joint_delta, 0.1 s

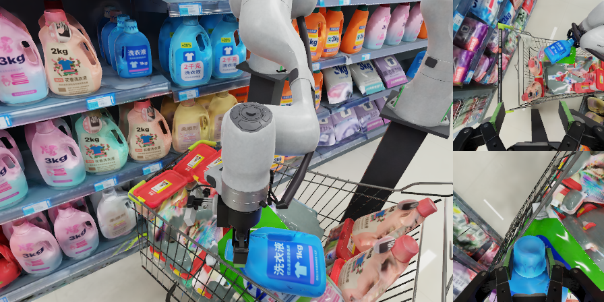R joints 19 80 9 -49 -7 131 84, 705 44 884, 2 7 -100, -85 -52 -6, 54. L joints 5 -62 7 -160 1 125 9, 349 342 1405, 48 0 -88, 2 -100 2, 88. Camera 1058 193 1454, -68 -40 -61, -56 83 8

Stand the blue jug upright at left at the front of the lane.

R521442477439482505536459 L500500500500500500500501
